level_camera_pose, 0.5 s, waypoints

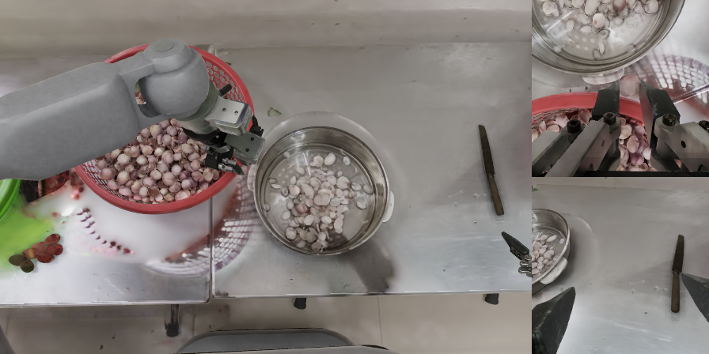R 453 829 191, -33 59 74, 92 3 39, 88. L -43 855 303, 29 95 -9, -38 3 -92, 16. Camera 1040, 0 95 32, 100 0 0
R613707298467559574592503539088 L489714326529595491462503408016

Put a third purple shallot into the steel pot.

L520733315542590488466503406001
